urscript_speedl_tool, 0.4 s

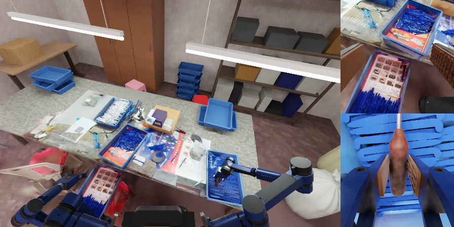R 426 1223 463, 0 100 0, 95 1 -32, 22. L -544 962 414, 6 64 77, 99 -11 1, 75. Camera 1298, 2 71 71, 100 -3 0

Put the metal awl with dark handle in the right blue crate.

speedl(in_tool([0.000, -0.002, 0.027, 0.00, 0.00, 0.00]), a=5) # right
rq_move(255) # right
speedl(in_tool([0.000, 0.000, 0.000, 0.00, 0.00, 0.00]), a=5) # left
rq_move(1) # left
